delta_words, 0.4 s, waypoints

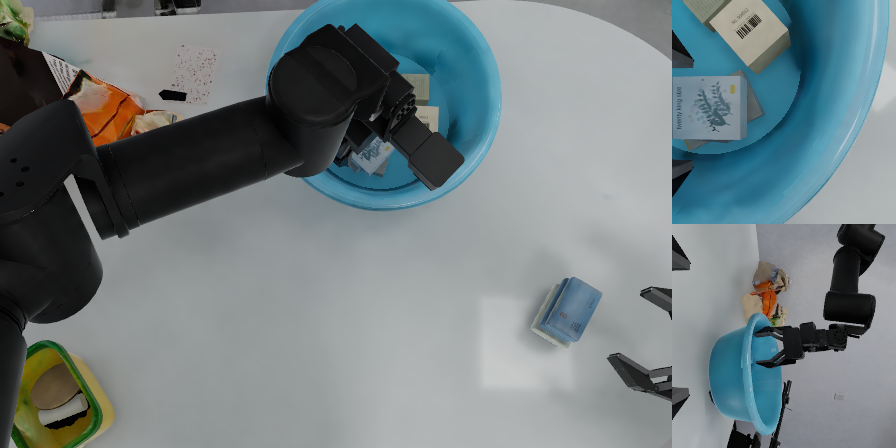R 348 718 104, -84 0 54, 54 0 84, 85. L 34 740 358, 0 99 17, -70 12 -71, 67. Camera 848, 0 95 30, 100 0 0

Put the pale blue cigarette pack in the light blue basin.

R right 0 open 1 L right 1 up 68 near 9 tipaway 1 open 1
